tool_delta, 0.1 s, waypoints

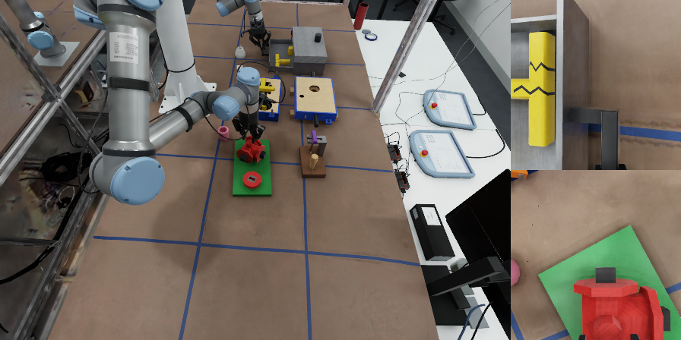R -18 857 769, 1 100 0, 89 -1 -45, 42. L 55 919 1564, 24 97 -1, -97 24 4, 17. Camera 986, 1 82 58, 100 -1 0

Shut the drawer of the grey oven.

R500500500500500500499 L500467508500500500483
